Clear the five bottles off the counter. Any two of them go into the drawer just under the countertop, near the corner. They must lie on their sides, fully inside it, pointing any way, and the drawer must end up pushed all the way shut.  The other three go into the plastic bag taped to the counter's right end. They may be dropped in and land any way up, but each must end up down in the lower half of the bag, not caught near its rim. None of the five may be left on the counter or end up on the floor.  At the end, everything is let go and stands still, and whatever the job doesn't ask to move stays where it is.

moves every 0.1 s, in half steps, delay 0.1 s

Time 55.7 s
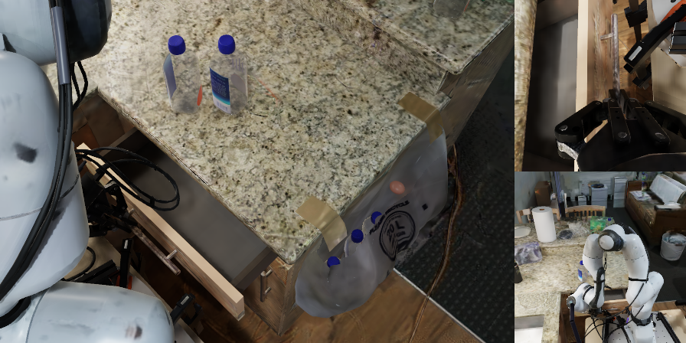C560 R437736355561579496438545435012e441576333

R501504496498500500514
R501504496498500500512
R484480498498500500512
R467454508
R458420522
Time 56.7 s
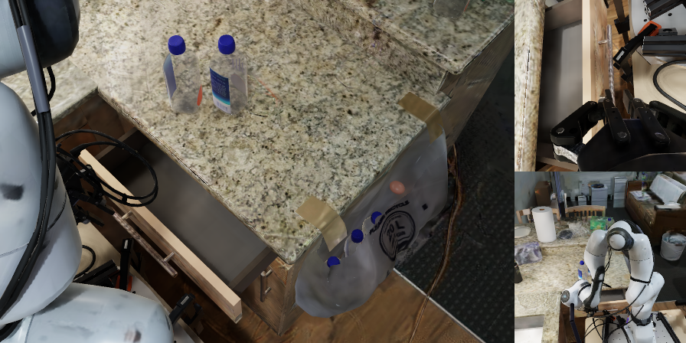C560 R428721354558581491435539435024e439567320

R521454521507496491500
R516474514505498491500
R510482515503498494500
R506482517503498496500
R505482520
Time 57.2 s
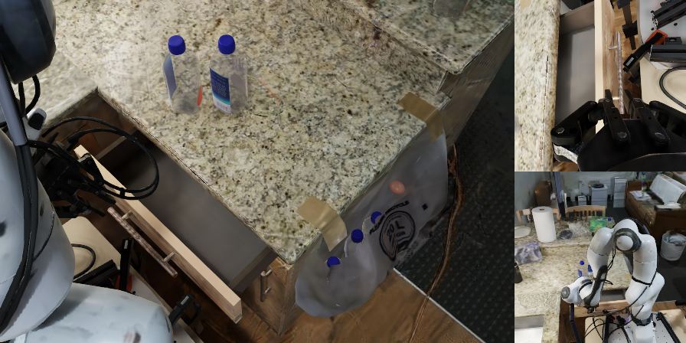C560 R431715355559580493436542435024e438563312

R502484518
R500488514
R497494508
R499500504
hold
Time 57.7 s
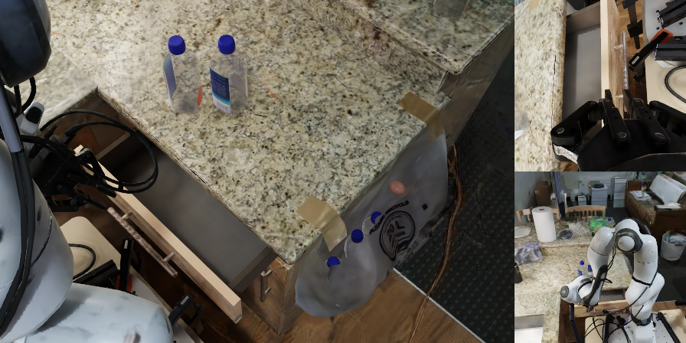C560 R431713357561579495437544435024e438562310

hold
hold
hold
hold
hold
hold
hold
R500504500
R500504500
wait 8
R525472523500500502540
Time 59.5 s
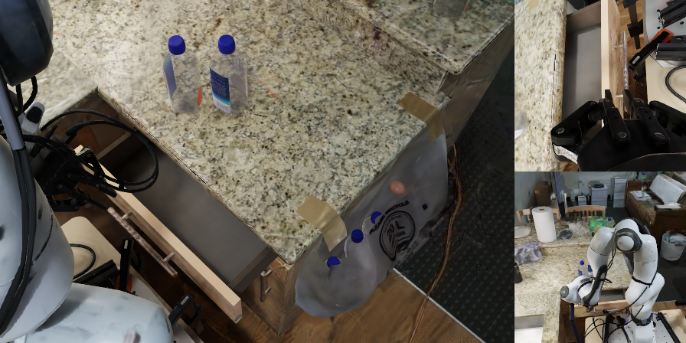C560 R431713358561579495438544435024e438562310

R551442548501498506540
R576414571501498510540
R587394579502498514540
R589386579504496514540
R587384575504496514534
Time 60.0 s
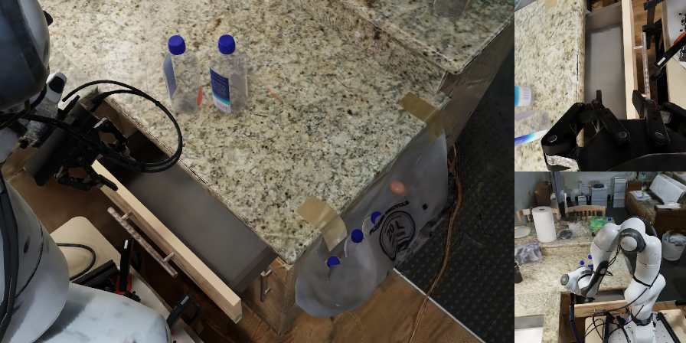C560 R442704368558581494436540435057e439560303

R582388572504494514526
R578392572504494516518
R576394573504494516509
R576396575504496518500
R575398575502496518500
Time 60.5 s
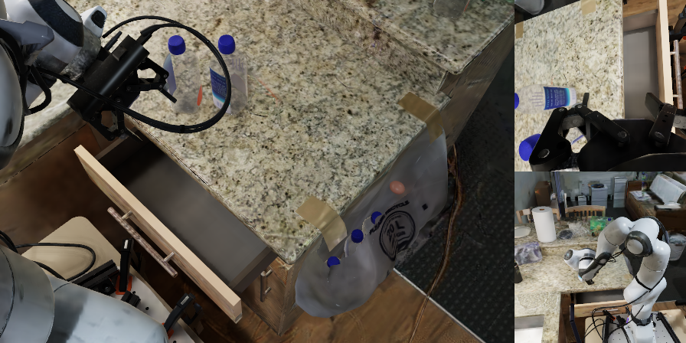C560 R459684383552585496435537434087e440557291

R575400577502496516500
R575402577500496516500
R575402575500496516500
R568412574503492526500
R565424576509490535500
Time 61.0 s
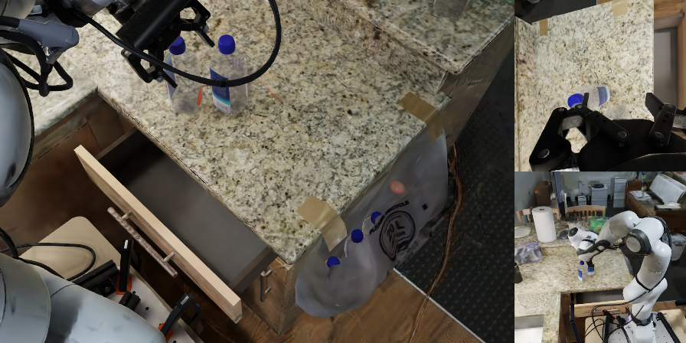C560 R476665398545589500434534433087e442557289

R551448566514488545500
R538468561518486548500
R525488553523484549500
R514498547525484549500
R505506540524484547500
